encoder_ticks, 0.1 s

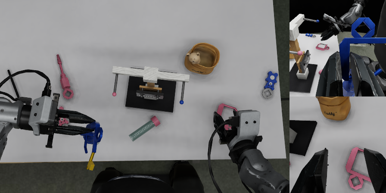R joints -7 -79 60 -23 79 -25 -19, 235 -202 90, 78 21 -58, 9 -97 -23, 46. L joints -12 80 -4 -12 -67 9 -78, 192 111 270, -12 -98 -16, -99 10 13, 13. Camera 109 0 1028, 18 0 -98, -1 -100 0
1971,1154,2732,1786,2952,1763,1830,46,1911,2954,2004,1906,1285,2151,1158,13

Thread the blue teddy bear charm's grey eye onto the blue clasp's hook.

1921,1171,2670,1902,3099,1898,1793,46,1907,2953,1999,1907,1281,2148,1159,0
